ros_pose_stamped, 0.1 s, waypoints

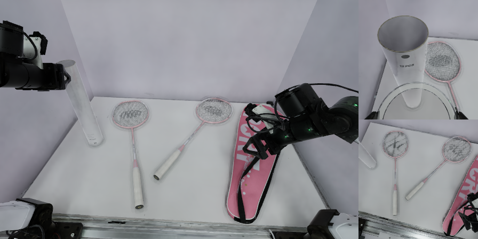R 214 -225 247, 43 36 -83, -64 76 0, 85. L 303 382 393, 85 6 -53, 7 -100 1, 65. Camera -174 7 670, 75 1 -66, 3 -100 2
right_pose: {position: {x: 0.2140, y: -0.2255, z: 0.2472}, orientation: {x: -0.328, y: 0.898, z: 0.101, w: 0.276}}
right_gripper: {position: 0.0848}
left_pose: {position: {x: 0.3032, y: 0.3822, z: 0.3934}, orientation: {x: -0.874, y: -0.035, z: -0.485, w: 0.014}}
left_gripper: {position: 0.0650}

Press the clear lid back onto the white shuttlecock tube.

right_pose: {position: {x: 0.2141, y: -0.2258, z: 0.2472}, orientation: {x: -0.329, y: 0.899, z: 0.100, w: 0.272}}
right_gripper: {position: 0.0859}
left_pose: {position: {x: 0.3084, y: 0.3871, z: 0.4068}, orientation: {x: -0.879, y: -0.041, z: -0.475, w: 0.025}}
left_gripper: {position: 0.0583}
